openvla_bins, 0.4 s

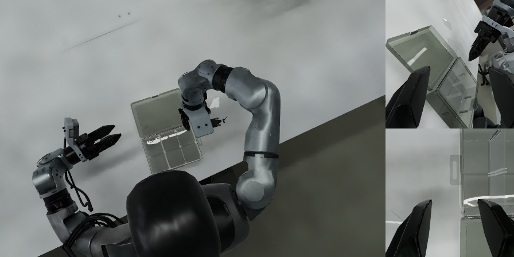R 11 -9 789, 8 55 83, -96 28 -9, 44. L -212 10 727, 83 -49 27, 48 37 -80, 58. Camera 864, 1 -11 -99

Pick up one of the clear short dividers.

163 116 131 147 122 130 212 128 128 128 128 128 128 180
